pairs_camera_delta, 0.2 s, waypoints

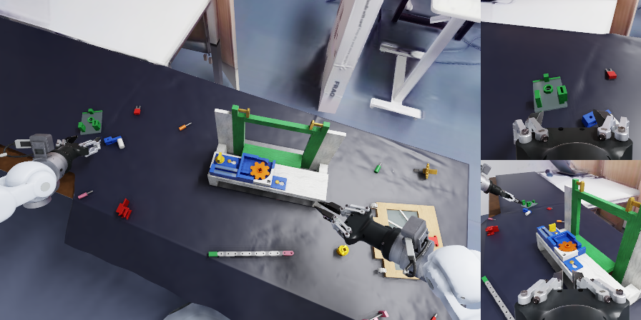R 193 112 729, -63 -31 71, 69 -65 32, 15. L -489 -73 967, 1 -43 90, 100 3 1, 78. Camera 898, 0 -44 -90

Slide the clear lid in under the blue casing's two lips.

R: position x=+0 y=+0 z=+0 rotation rx=+0.0 ry=+0.0 rz=+0.1 grip=-1 | L: position x=-22 y=-21 z=+10 rotation rx=-0.8 ry=-2.9 rz=-7.6 grip=+1
